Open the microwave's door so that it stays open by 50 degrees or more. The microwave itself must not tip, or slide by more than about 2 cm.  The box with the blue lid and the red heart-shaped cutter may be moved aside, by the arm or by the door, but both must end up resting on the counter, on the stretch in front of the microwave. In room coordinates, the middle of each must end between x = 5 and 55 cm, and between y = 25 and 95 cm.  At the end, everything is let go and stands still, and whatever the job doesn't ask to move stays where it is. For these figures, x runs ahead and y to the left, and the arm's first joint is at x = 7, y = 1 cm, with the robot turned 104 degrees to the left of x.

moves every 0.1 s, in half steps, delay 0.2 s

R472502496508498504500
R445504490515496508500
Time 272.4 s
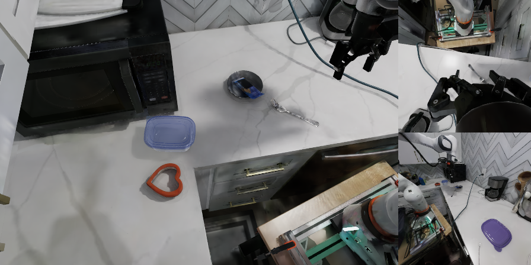C561 R604632366508596472405499470084e643561274

R418508484520494511491
R403508478525496513491
R400506474528498515494
R428504478523500512500
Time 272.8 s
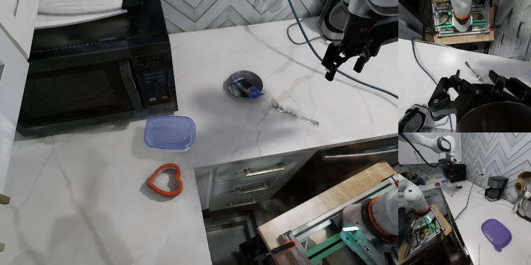C561 R594633366505598479406497466075e643561272

R430504478523500512495
R426504479523500514494
R414506478526498515500
R431506479520500511500
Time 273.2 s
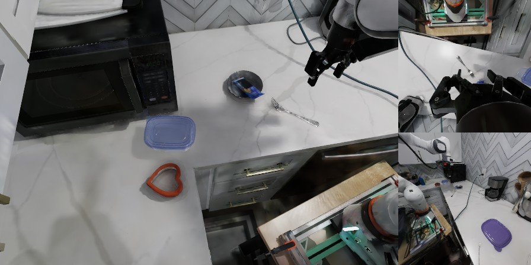C561 R582634363500600490407496463070e645562268

R429506480520500511495
R423506482523500514495
R412506479526498515500
R431504481519500513500
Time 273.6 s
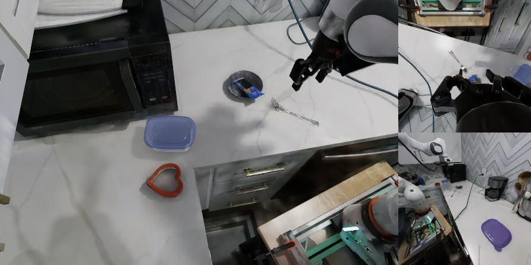C561 R572635361495600499408495460067e646563265

R431504479519500513495
R425504481521500514495
R413504481524498516500
R431504481518500511500
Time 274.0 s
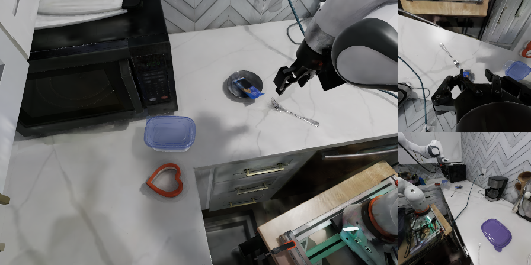C561 R559636359489599510410494457060e646564262

R429504480521500512495
R423504482521500514495
R413504481524498516500
R432504483518498511500
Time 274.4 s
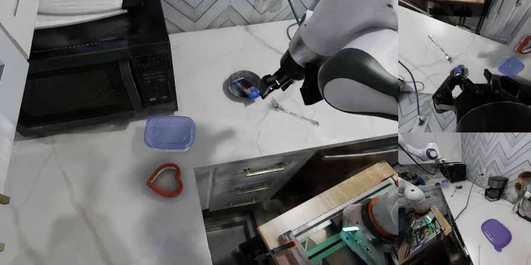C561 R549637357484597519411494454056e646564261

R428506484518498511494
R421506489521498512494
R410508488523498514500
R431508492519500509500
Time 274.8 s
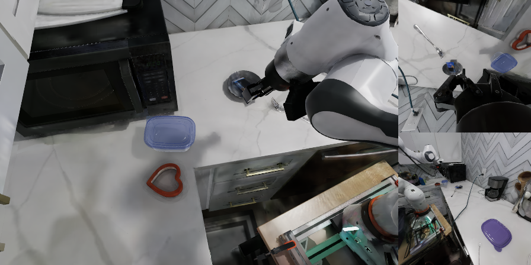C561 R536637354476593529413493451048e644564260

R429508495519498509495
R424506498522498510495
R411506498525498513500
R430506498520500511500
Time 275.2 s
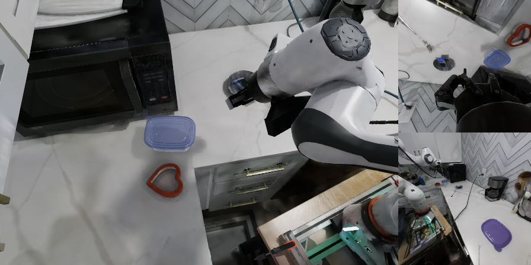C561 R524638351470588537415493448043e641564261

R426506498520498511500
R420502499523498512500
R406502495525498513500
R424500496518498511500
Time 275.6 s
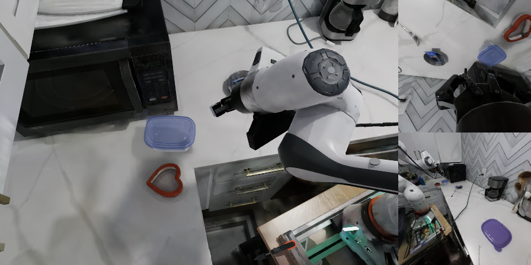C561 R513640349464582546417494445043e635564261

R417498496518498511500
R411494498519496513500
R398496496523496514500
R419496496516496512500
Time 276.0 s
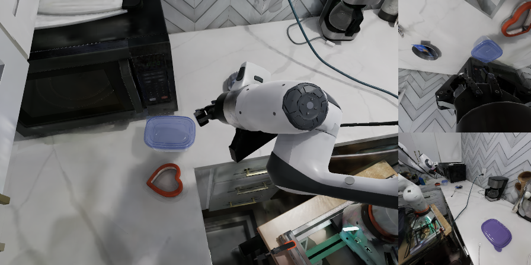C561 R502641347459574553418496443043e627565261

R417496494516496512500
R410494494519496513500
R404494494523496514500
R422494497521498512500
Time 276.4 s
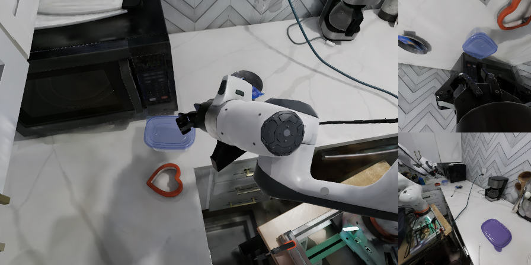C561 R490642345454567557420496440043e618567259

R433492500522500510500
R441490499520500511500
R444490501519500509500
R450492501517500507500
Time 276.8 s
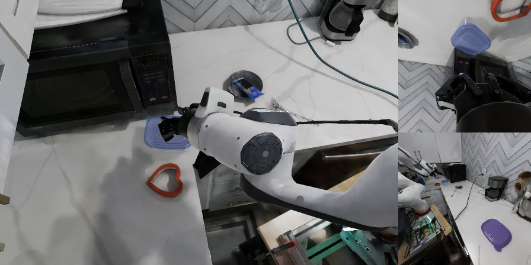C561 R480642343449561561422497438043e610571256

R455492503515500508500
R461492504513500507500
R464492505513500507500
R466492504510500505500
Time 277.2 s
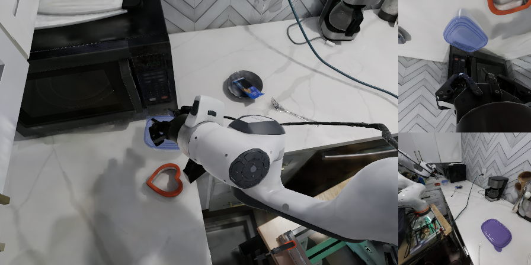C561 R474642342447556564422499437043e604576251

R467494502510500505500
R467494502510500505500
R471494503508500506500
R476494503506500505500
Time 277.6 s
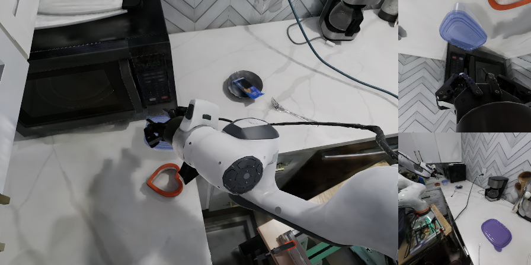C561 R471642342446553566423500437043e601579249

R480494504504500505500
R484494503
R484494503
R486496502
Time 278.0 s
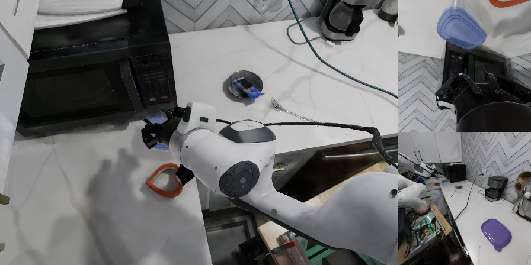C561 R470642342446551567423501437043e600580248

R489496504
R492498502
R494498502
hold
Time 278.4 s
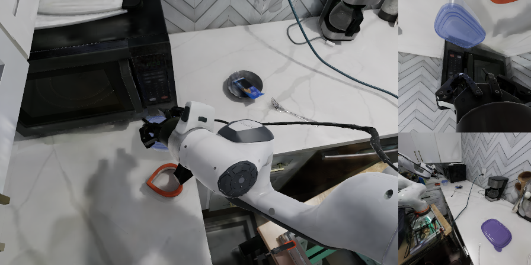C561 R469642342445550567423500437043e599581248

hold
hold
hold
hold
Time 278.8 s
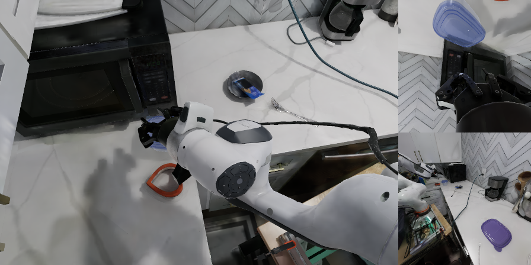C561 R468642342445550567423500437043e597582248

R484498524
R466494546
R457492557
R450492563
R451494557
R454494548
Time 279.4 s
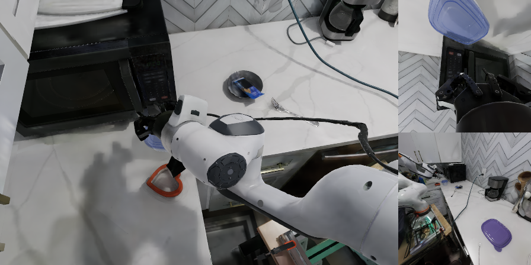C561 R464642350446549568421499438043e592583252

R459494536
R470492520
R477492513
R480494510
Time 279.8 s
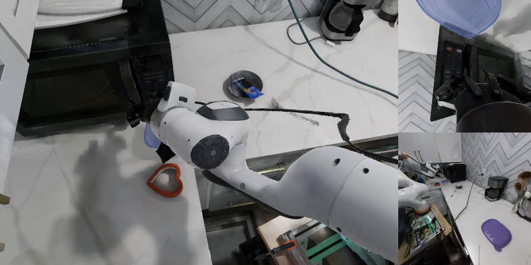C561 R458642358446549569421499438043e586584258

R482496510
R484496509
R486494509
R488494508
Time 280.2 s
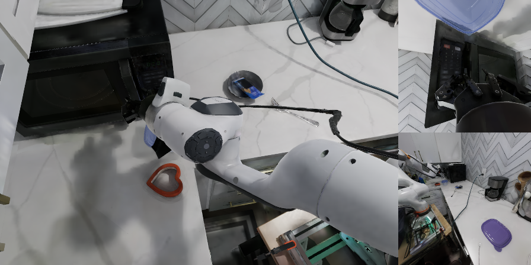C561 R455642360445549568422499438043e584585262

R488494508
R490496507
R492494502499498496460
R496494499499498496460
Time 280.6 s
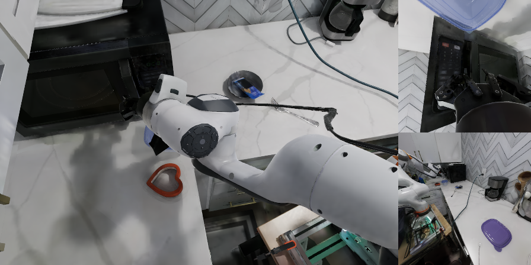C561 R453643362445549568422499438043e582586264

R498494494499498496461
R500494494499498496470
R503494495499498496473
R503494495499498496473
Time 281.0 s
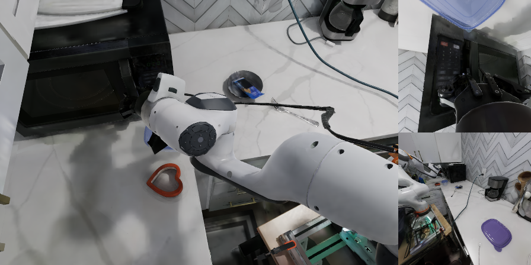C561 R453643362445549568422499438028e582586264

R503494495499498496473
R503494495
R503494495
R503494495
R503494495
R503494495
R503494495
R503494495
R503494495
R503494495
R503494495
R503494495
R503494495
